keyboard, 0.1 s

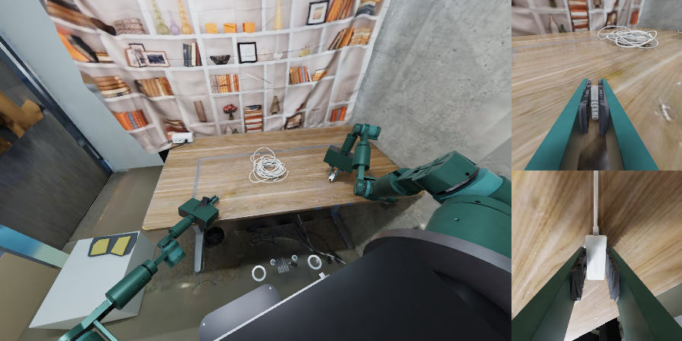R 443 684 650, 0 100 1, 78 1 -63, 21. L -202 696 494, 40 34 85, 90 0 -43, 9. Base. Head -24 45. Camera 726, 0 71 71, 100 0 0

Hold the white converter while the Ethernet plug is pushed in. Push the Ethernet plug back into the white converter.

R> a8 r19 s1 i1 e1 l1 x21 L> r4 s1 x9
